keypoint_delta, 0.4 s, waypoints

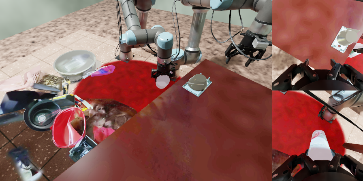R 177 621 637, 12 99 9, 99 -12 -4, 84. L 519 431 564, 1 100 1, -96 1 29, 87. Camera 822, 0 75 66, 100 0 0

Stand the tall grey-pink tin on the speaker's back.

R538358513573479377489480416 L554500529492500485508500515
